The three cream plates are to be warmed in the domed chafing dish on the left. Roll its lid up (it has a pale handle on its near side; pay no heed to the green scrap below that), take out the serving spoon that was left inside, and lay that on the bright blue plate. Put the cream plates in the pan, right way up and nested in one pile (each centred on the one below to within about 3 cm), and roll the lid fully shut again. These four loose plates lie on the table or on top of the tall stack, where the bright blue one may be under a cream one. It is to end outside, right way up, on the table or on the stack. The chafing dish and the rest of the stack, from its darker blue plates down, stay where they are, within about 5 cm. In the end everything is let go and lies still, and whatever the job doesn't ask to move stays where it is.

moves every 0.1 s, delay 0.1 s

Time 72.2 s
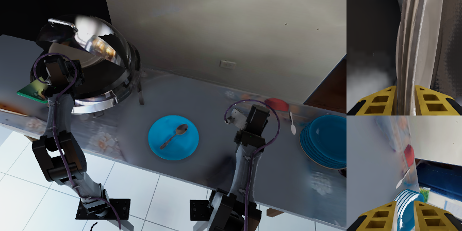C555 R586677367546559566533419549013 L400654419492535593495406535015

L497527513495502501490
L497530512493502500490
L497534512490502499508
L497537512488501499500
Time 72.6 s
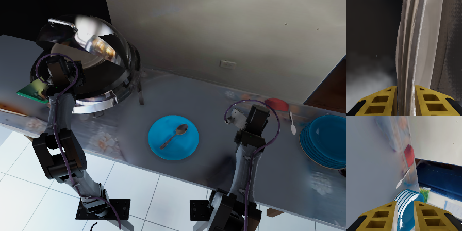C555 R586677367546559566533419549013 L399657420493537593497407537015

L498537510486501498514
L499544508483501497509
L498546508480501497513
L499560507475501495507
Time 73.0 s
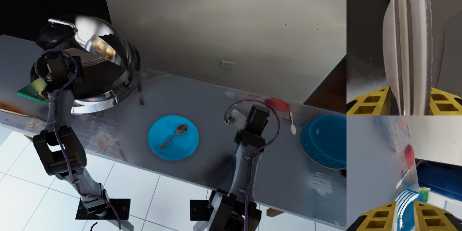C555 R586677367546559566533419549013 L399651423492534594499406534029

L500576505470500494512
L500592502465500492508
L500603500461499491509
L499609499459499491506
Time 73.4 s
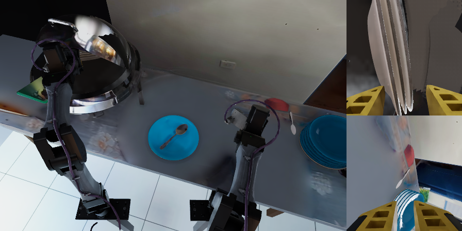C555 R586677367546559566533419549013 L399645426493534594502406534043

L500613498459499491506
L500613495460498491500
L500608493463498491500
L499600492467498492500
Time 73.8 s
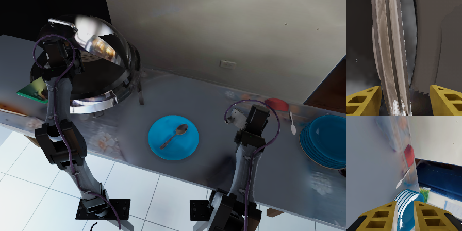C555 R586677367546559566533419549013 L399650427494544590500410544049

L498593492470498493500
L498588493472498493500
L498586494473498493500
L499581493474499494500
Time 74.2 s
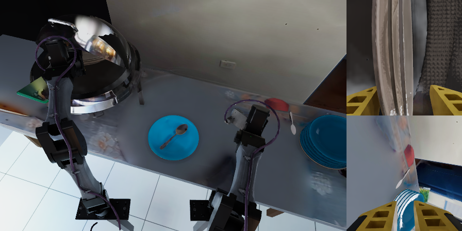C555 R586677367546559566533419549013 L399656427493550586499413550049

L500570492478499494500
L502554489481500495500
L504537487486500496500
L505524488489501496500
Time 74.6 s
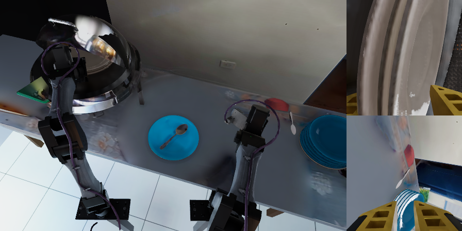C555 R586677367546559566533419549013 L398669428494560580497420560049

L505517489492501497500
L504511491494501497500
L503508493496500498500
L502505495497500498500
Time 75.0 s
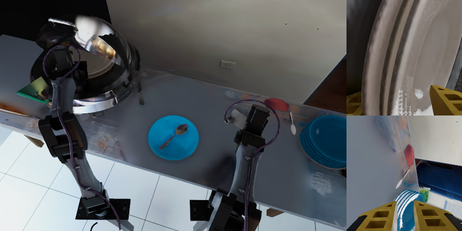C555 R586677367546559566533419549013 L398672426494564577496423564049

L502504495497500499500
L503505492496500498500
L503506489495500498500
L504505484494500498500
L504504478493500498500
L505497473492500498500
L505490470492500498500
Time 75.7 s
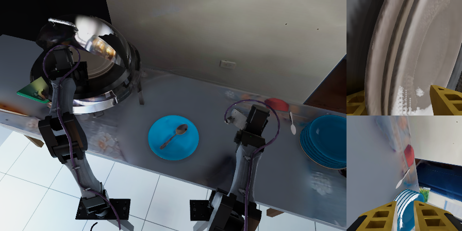C555 R586677367546559566533419549013 L399672424495566575496425566049

L504475472498500498500
L503459475504500499500
L503442472511501501500
L501431469516500502500
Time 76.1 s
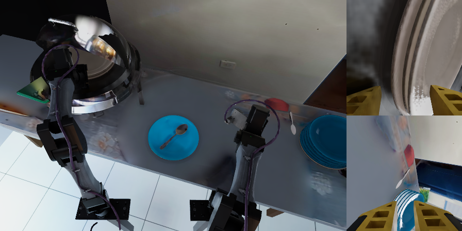C555 R586677367546559566533419549013 L401668417497569572495428569049

L499428459518500502495
L499433452518499502495
L497435455518498503492
L496432461518497504495
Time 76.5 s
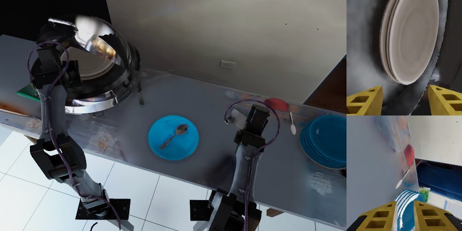C555 R586677367546559566533419549013 L401649403495557582496418557043

L495425478519495504500
L495421489519494504500
L496416507520493505500
L496418519520493505500
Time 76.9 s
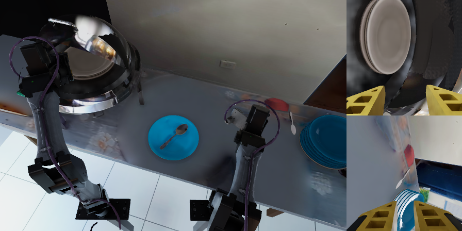C555 R586677367546559566533419549013 L400626399489540591499408540041

L495438533517493505500
L495458541514493504500
L494476543511494503500
L493478541512494503500
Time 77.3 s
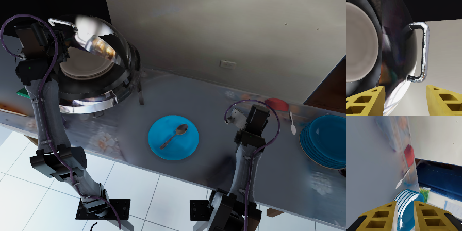C555 R586677367546559566533419549013 L402612411485528595503404529041

L492479535512495502500
L491478530513496501500
L491479526512496501500
L491485526510497500500
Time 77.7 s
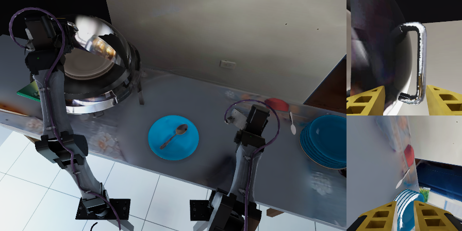C555 R586677367546559566533419549013 L400612421483523596505403525040

L492488524508498499500
L492491523507498499500
L493494518506498499500
L495497514504498499500
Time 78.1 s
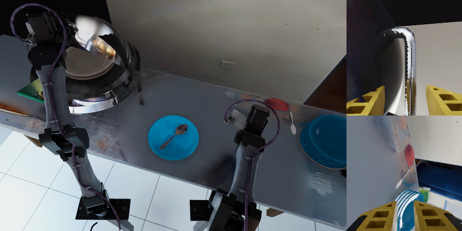C555 R586677367546559566533419549013 L399609427483518597505402519040

L496499510503498498500
L496499509503498498500
L496500507502498498500
L497500507502498498500
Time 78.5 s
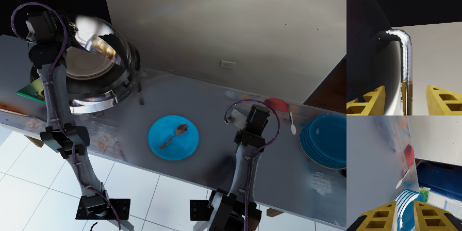C555 R586677367546559566533419549013 L399609428482517597505402518040

L497500507502498498500
L497501506502498498500
L497501505
L498501504
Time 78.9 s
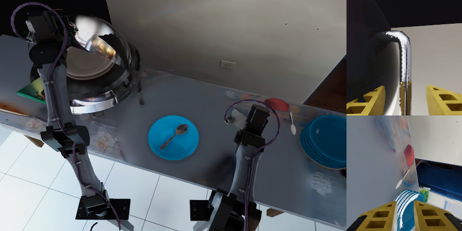C555 R586677367546559566533419549013 L398609428481517597504402518040

L498501504
L499501503
L500502503
L500502502
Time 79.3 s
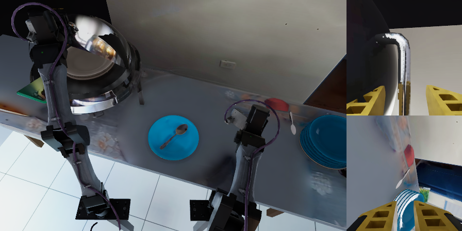C555 R586677367546559566533419549013 L398608429481515597503401516040

L500502501
L500503501
L500503500
L500503500
L500503500
L500503500
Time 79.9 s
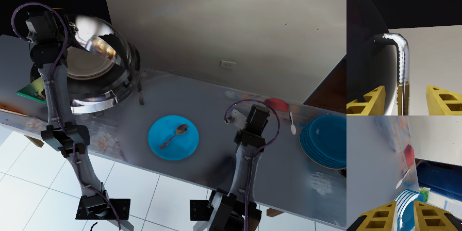C555 R586677367546559566533419549013 L398608429481515597503401516040

L500503500
L501503500
L501503500
L500503500
L500503500
L501503500
L501503500
L500503500499501500480
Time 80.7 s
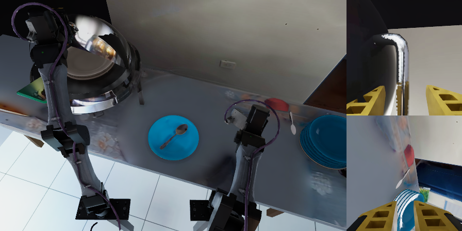C555 R586677367546559566533419549013 L398608430481514597503401515040

L500503500499501500480
L500499499500500501489
L500495498
L500495498
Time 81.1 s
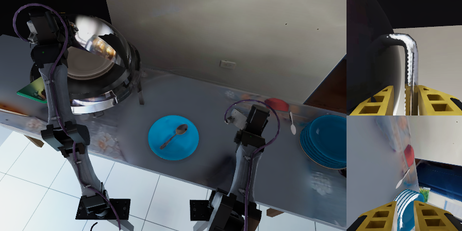C555 R586677367546559566533419549013 L398610430481517597503402518021

L501495498
L501495498501500501488
L500495498501500500488
L501498497500500500494
L501500497
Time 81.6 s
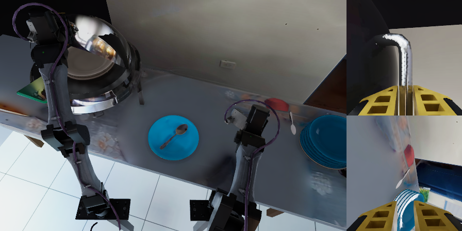C555 R586677367546559566533419549013 L398609430481515597504401516011

L500500497
L500500497
L501500497
L501500497
L500500497
L501500498
L501500498
L500502493498500500500
L499503489497500500500
L496508477493500501500
L494511466489500502500
L492518453485501503500
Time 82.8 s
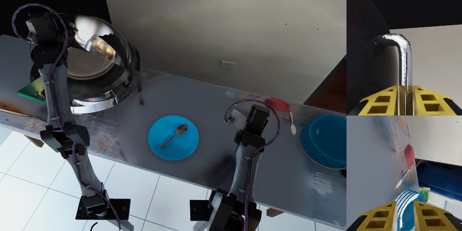C555 R586677367546559566533419549013 L397609428480516597506402518012

L491523445483501503500
L490529441485501502495
L490533442487501501490
L491537446491502500490
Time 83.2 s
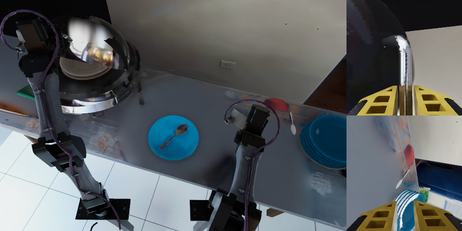C555 R586677367546559566533419549013 L392615412478526594509404528013

L492540450493502499490
L494543454495502499490
L495544459496503499490
L497544465497504498490
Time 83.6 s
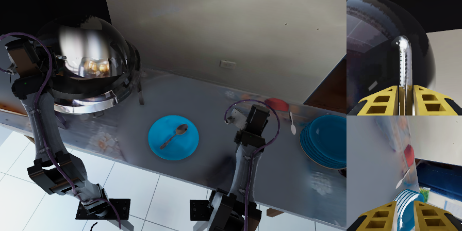C555 R586677367546559566533419549013 L388626396476529592509406532012

L499543470498504498490
L500541476499504498490
L501540480500504498490
L503538484501505498490
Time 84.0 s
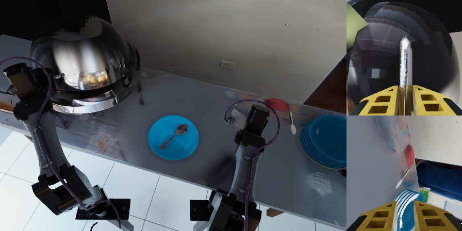C555 R586677367546559566533419549013 L384639386475533591509407536011

L504536487502506498504
L505529492503506498500
L505523494504505498500
L506524494501504496500
